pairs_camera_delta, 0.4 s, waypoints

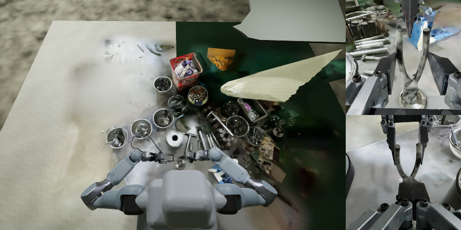R 49 341 1240, -85 21 48, 0 -91 41, 0. L 1 346 1245, 94 14 32, 0 91 -41, 39. Camera 1557, 1 -41 -91

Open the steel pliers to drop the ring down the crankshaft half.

R: position x=+30 y=-13 z=-32 rotation rx=+0.4 ry=-0.5 rz=-0.1 grip=+17 | L: position x=-55 y=+14 z=+48 rotation rx=-0.1 ry=-20.8 rz=+9.1 grip=-39
